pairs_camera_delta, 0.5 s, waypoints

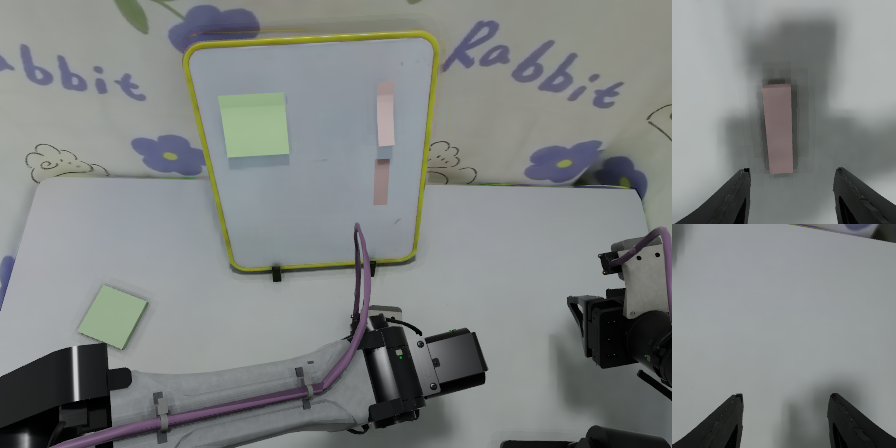R 315 94 582, -9 -23 97, 99 -16 5, 43. L 47 217 625, 4 38 93, 100 6 -6, 43. Camera 728, 0 -38 -92

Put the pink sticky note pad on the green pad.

R: position x=+0 y=+0 z=+0 rotation rx=+0.0 ry=+0.0 rz=-0.1 grip=+1 | L: position x=-4 y=+5 z=+3 rotation rx=-0.1 ry=-2.1 rz=+0.7 grip=-1
